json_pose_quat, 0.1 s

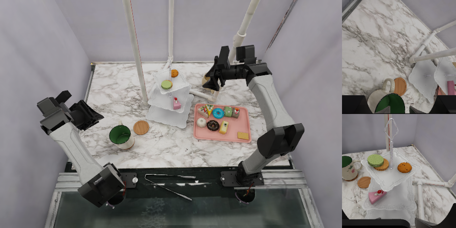R 374 -127 292, 31 84 -45, 95 -31 7, 57. L 210 344 243, 68 -23 -69, 31 -77 56, 32. Camera -167 42 961, 49 -1 -87, -1 -100 0
{"right": {"position": [0.374, -0.127, 0.292], "rotation": [0.284, -0.680, -0.514, -0.440], "gripper": 0.057}, "left": {"position": [0.210, 0.344, 0.243], "rotation": [0.222, 0.884, 0.256, 0.322], "gripper": 0.032}}

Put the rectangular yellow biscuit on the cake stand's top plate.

{"right": {"position": [0.351, -0.161, 0.271], "rotation": [0.245, -0.685, -0.542, -0.421]}, "left": {"position": [0.211, 0.344, 0.243], "rotation": [0.222, 0.884, 0.255, 0.323]}}
